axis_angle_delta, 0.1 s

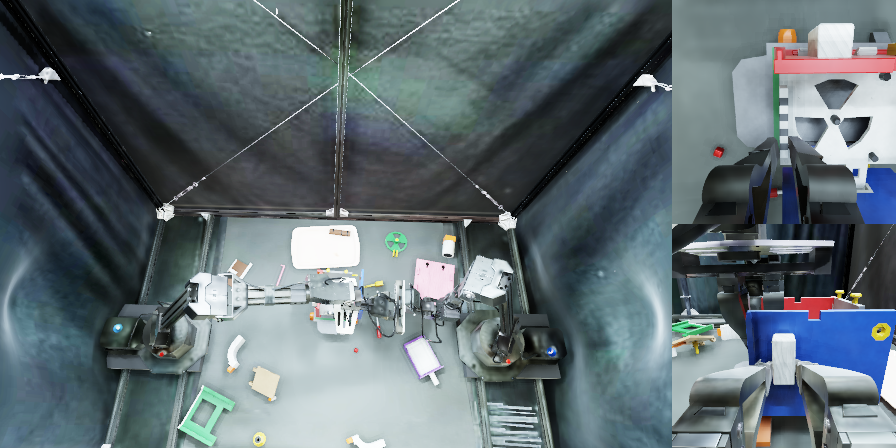R 93 -93 107, 6 100 -2, 100 -6 -1, 18. L 68 -20 99, 0 0 -100, 100 -5 0, 6. Camera -212 12 1254, 44 -1 -90, 2 -100 2

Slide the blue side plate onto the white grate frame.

right position: -0.4 0.5 0.0; rotation: 0.14 -0.21 0.97 0.6; gripper: 0.0
left position: 0.0 0.0 0.0; rotation: -0.19 0.76 0.61 0.1; gripper: 0.0
